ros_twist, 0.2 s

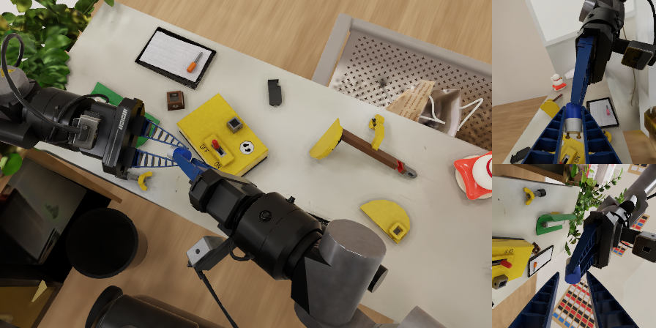R 354 -16 218, 33 85 -40, -24 49 84, 36. L 360 5 211, 6 -100 1, -96 -6 -29, 21. Camera 228 -157 758, 27 10 -96, 35 -94 0

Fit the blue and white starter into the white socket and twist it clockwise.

right_twist: {linear: {x: 0.011, y: 0.024, z: -0.013}, angular: {x: 0.00, y: 0.00, z: 0.00}}
right_gripper: {position: 0.035}
left_twist: {linear: {x: 0.000, y: 0.000, z: 0.000}, angular: {x: 0.00, y: 0.00, z: 0.00}}
left_gripper: {position: 0.000}
